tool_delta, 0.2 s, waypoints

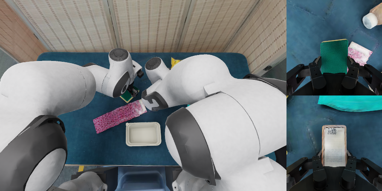R 131 834 331, 30 95 -6, -19 0 -98, 49. L -91 781 343, 1 100 0, 74 -1 -68, 59. Camera 867, -1 93 38, 100 1 0

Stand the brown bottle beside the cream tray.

R507501481500499500477 L500500500500500500499
